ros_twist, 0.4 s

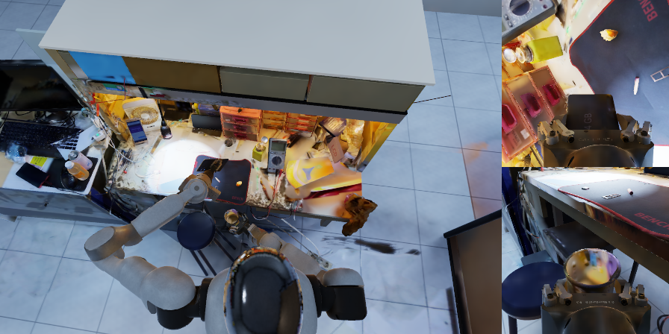R 379 125 -92, 58 63 -51, 73 -68 -1, 71. L 577 173 115, 69 -21 -70, -48 59 -65, 82. Camera 1 14 1351, 42 0 -91, -3 -100 -1

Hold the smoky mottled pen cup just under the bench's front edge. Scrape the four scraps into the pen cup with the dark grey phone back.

right_twist: {linear: {x: 0.043, y: 0.014, z: 0.000}, angular: {x: 0.00, y: -0.01, z: -0.14}}
right_gripper: {position: 0.052}
left_twist: {linear: {x: -0.021, y: -0.093, z: 0.001}, angular: {x: 0.47, y: -0.01, z: -0.56}}
left_gripper: {position: 0.060}
